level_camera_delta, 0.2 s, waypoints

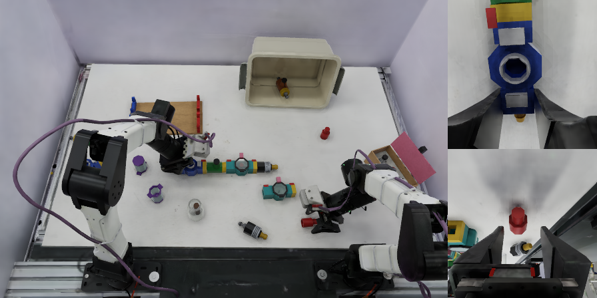R 255 917 327, -70 71 -13, 16 -3 -99, 53. L -125 928 506, 49 87 0, 3 -1 -100, 30. Camera 954, 1 85 52, 100 -1 0

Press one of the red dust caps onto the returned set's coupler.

R501508504502500499499 L500500500500500500470
